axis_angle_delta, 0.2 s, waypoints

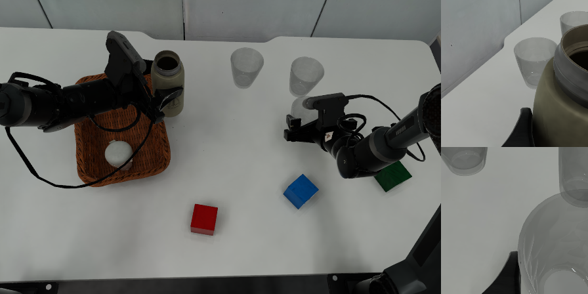R 398 -262 62, 81 15 -57, 19 -98 0, 79. L 407 61 182, 56 -75 -34, -81 -58 -7, 66. Camera -18 3 701, 46 -8 -88, -3 -100 7

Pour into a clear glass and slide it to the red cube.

right position: -1.5 3.4 0.0; rotation: 0.02 -0.09 1.00 5.7; gripper: 3.8
left position: -0.7 -3.1 0.3; rotation: -0.24 -0.79 -0.56 6.5; gripper: 2.5
